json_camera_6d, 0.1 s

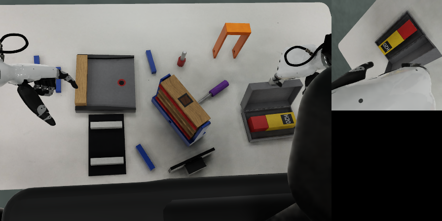R 329 -57 874, 15 63 77, -84 -33 43, 53, tips -36 108 224, -28 177 203, -40 120 159, -60 125 150, -80 130 142. L -226 -10 742, 62 64 45, 28 -72 63, 93, tips 34 83 226, 22 197 199, 41 123 159, 61 128 151, 82 134 144. Camera 879, 14 -40 -91
{"right": {"position": [0.329, -0.057, 0.874], "rotation": [-0.521, 0.706, -0.479, -0.841, -0.329, 0.429], "gripper": 0.053, "thumb": [-0.036, 0.108, 0.224], "index": [-0.028, 0.177, 0.203], "middle": [-0.040, 0.120, 0.159], "ring": [-0.060, 0.125, 0.150], "little": [-0.080, 0.130, 0.142]}, "left": {"position": [-0.226, -0.010, 0.742], "rotation": [-0.732, 0.265, 0.627, 0.283, -0.720, 0.634], "gripper": 0.093, "thumb": [0.034, 0.083, 0.226], "index": [0.022, 0.197, 0.199], "middle": [0.041, 0.123, 0.159], "ring": [0.061, 0.128, 0.151], "little": [0.082, 0.134, 0.144]}}

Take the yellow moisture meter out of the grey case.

{"right": {"position": [0.317, -0.040, 0.883], "rotation": [-0.544, 0.640, -0.543, -0.839, -0.405, 0.364], "gripper": 0.052, "thumb": [-0.036, 0.109, 0.224], "index": [-0.028, 0.176, 0.204], "middle": [-0.040, 0.120, 0.159], "ring": [-0.060, 0.125, 0.150], "little": [-0.080, 0.130, 0.142]}, "left": {"position": [-0.226, -0.010, 0.742], "rotation": [-0.732, 0.265, 0.627, 0.283, -0.720, 0.634], "gripper": 0.093, "thumb": [0.034, 0.083, 0.226], "index": [0.022, 0.197, 0.199], "middle": [0.041, 0.123, 0.159], "ring": [0.061, 0.128, 0.151], "little": [0.082, 0.134, 0.144]}}
